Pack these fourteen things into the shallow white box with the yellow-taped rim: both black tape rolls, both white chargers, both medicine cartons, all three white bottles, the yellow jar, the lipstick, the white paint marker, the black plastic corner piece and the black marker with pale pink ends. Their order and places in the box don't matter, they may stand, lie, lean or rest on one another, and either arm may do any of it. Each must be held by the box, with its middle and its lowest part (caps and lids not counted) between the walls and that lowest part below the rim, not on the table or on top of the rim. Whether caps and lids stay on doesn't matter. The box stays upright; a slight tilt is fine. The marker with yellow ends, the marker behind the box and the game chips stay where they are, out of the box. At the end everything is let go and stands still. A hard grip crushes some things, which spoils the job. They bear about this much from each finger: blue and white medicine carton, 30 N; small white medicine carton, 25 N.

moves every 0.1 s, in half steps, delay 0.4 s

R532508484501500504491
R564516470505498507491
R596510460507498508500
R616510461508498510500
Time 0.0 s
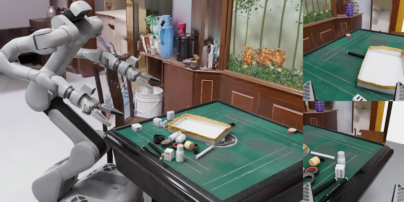C520 R459666637585540465463496407119e321614710 L507662759587537467465501407119e356606819

R614504468509496512500
R604500476509496512500
R579498483505498509500
R560496490505498507500
R546500498505498507500
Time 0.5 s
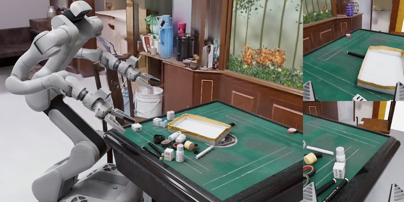C520 R479673630580552470465499406110e341641697 L507662759587537467465501407119e356606819

R539502496505498507500
R538508492504500511500e543504362
R543510490506498515500e556496353
R566516493508496521500e599488346
R586518491509496524500e634480354
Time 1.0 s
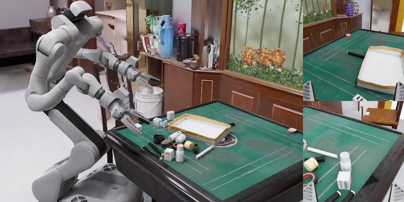C520 R493674629577558475467502406110e368656679 L507662759587537467465501407119e356606819

R616524508507488531500e617416264
R637526513503484537500e632342212
R628542495496486540500e661338272
R621546459487492541500e686366373
R621526464486494526500e671410454
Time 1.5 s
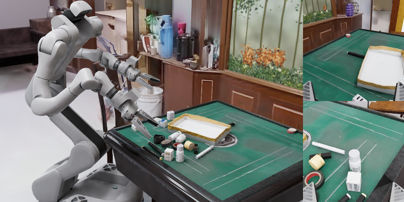C520 R508678638572568486475507403110e384652653 L507662759587537467465501407119e356606819

R620506502490492512500e644442502
R591490528496494500500
R561496533
R529504521
R512500508e510492498
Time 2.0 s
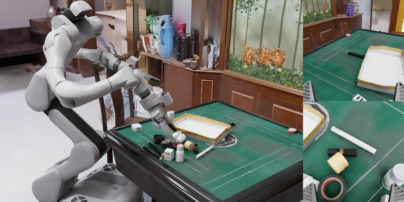C520 R533691646554584493488499401110e412634627 L507662759587537467465501407119e356606819

Re504492492
R501496497
hold
hold
hold
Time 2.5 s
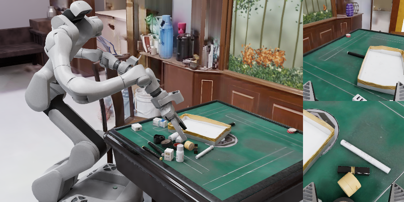C520 R541691649555583492489498401110e422631630 L507662759587537467465501407119e356606819

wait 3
R522524501498500501479
R544548498498502501479
R552558498500504500491
R555554499
R546550498
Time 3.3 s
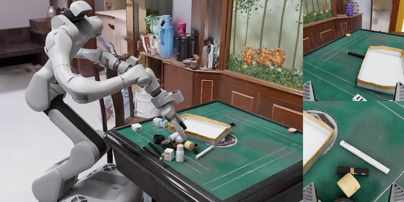C520 R542692650555583493489498401097e423631631 L507662759587537467465501407119e356606819

R539542496498502501500
R528534494
R522526496
R513514495
R505504496
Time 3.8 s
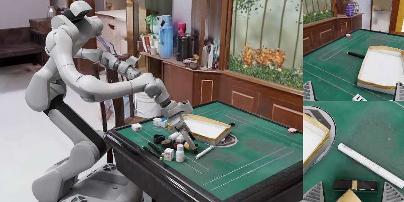C520 R553706649555583492487498401087e430631637 L507662759587537467465501407119e356606819

R502500495
R500502496
R500502496
R500502496
hold
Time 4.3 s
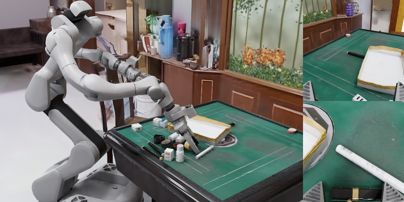C520 R556709650555583492487499401087e432631640 L507662759587537467465501407119e356606819

hold
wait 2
R499500498500500500460
R500500496500500500460
R500488496500500500460
R499478496500502500460
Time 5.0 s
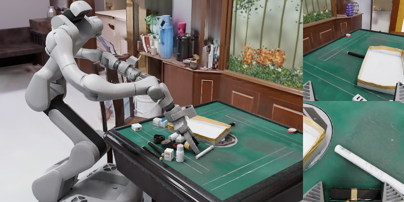C520 R556709649555583491487498401087e432631640 L507662759587537467465501407119e356606819

R500460500500500500460
R501450502
R503420509
R503396520504496499490
R513412570505488496490
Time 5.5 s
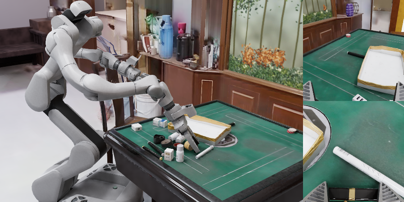C520 R556706648555583490487497401075e433629639 L507662759587537467465501407119e356606819

R518442606502484495490
R519470636505482496490
R519488642505482496490
R519506638505484496490
R521520631504484494490
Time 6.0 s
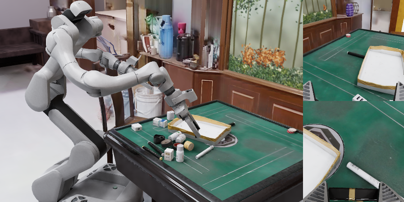C520 R558688659557582495492499400075e437626641 L507662759587537467465501407119e356606819

R517540613504486494490
R515554597505488496490
R506566562504492499490
R502566535502494499490
R501556515e489520521
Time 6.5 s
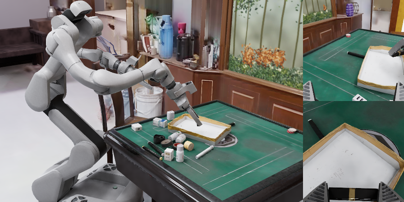C520 R563691691560580506507502400075e441628652 L507662759587537467465501407119e356606819

R500542506e490518519
R496524506
R496508501
hold
hold
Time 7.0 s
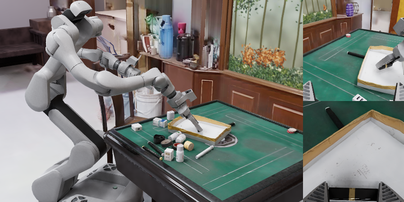C520 R565705700561579510512503401075e441631658 L507662759587537467465501407119e356606819

hold
R499468496500500500514
R499436492500502500511
R489422453499502498510
R476424417499502496500
R464454381496504495500
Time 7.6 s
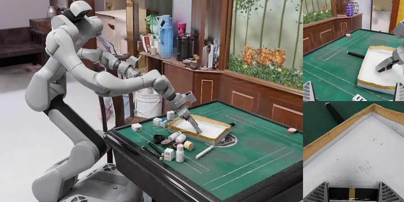C520 R564705700560579509512503401075e440632657 L507662759587537467465501407119e356606819

R456480371497504497500e442514425
R452500364497506499500e436510426
R452510364496504500500
R454510364495504498500
R458504360497506497500
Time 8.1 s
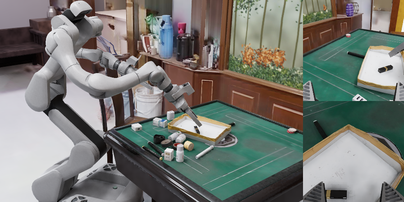C520 R559689680564577507509501400084e434631644 L507662759587537467465501407119e356606819

R462508382
R471506400497502499500
R484500446
R494498477
hold
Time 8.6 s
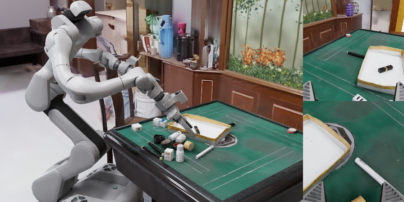C520 R548690648565576504506499400084e419630628 L507662759587537467465501407119e356606819

R502496499
R502496499
R502496499
hold
hold
